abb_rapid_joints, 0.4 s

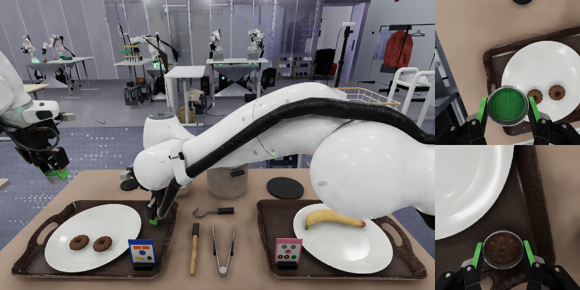R joints 41 40 12 -80 -6 128 -21, 477 191 30, 5 21 -98, 97 -25 -1, 58. L joints -7 -26 15 -139 1 124 21, 457 463 199, 20 -5 -98, -25 -97 0, 58. Camera -102 -24 555, 90 3 -43, 3 -100 -2
T_ROB_R: MoveAbsJ [41.4,40.3,12.3,-79.7,-5.9,128.1,-21.1], vmax, fine, tool0;
T_ROB_R: g_MoveTo 58.2;
T_ROB_L: MoveAbsJ [-7.1,-25.9,15.1,-138.9,1.4,123.9,21.4], vmax, fine, tool0;
T_ROB_L: g_MoveTo 58.5;

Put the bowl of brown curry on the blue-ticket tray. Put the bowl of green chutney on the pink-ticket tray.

T_ROB_R: MoveAbsJ [41.5,40.4,12.1,-79.9,-6.2,128.1,-21.0], vmax, fine, tool0;
T_ROB_R: g_MoveTo 74.0;
T_ROB_L: MoveAbsJ [-7.2,-25.9,15.1,-138.9,1.4,123.9,21.4], vmax, fine, tool0;
T_ROB_L: g_MoveTo 18.0;
